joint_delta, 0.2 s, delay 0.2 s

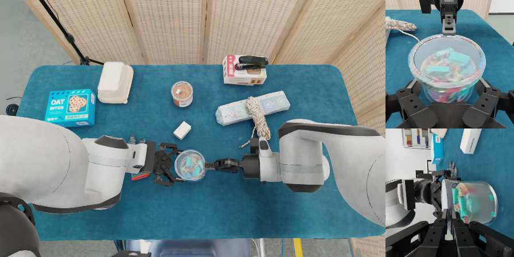R joints -4 25 3 -140 83 106 -119, 411 -40 94, -1 96 -28, 0 -28 -96, 5. L joints -5 26 3 -140 -87 116 119, 411 48 47, 1 -89 -45, -100 -2 0, 81. Camera 281 9 759, 36 2 -93, 8 -100 0

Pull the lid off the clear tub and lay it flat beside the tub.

R498500501498497501498495 L496502500500498510501492
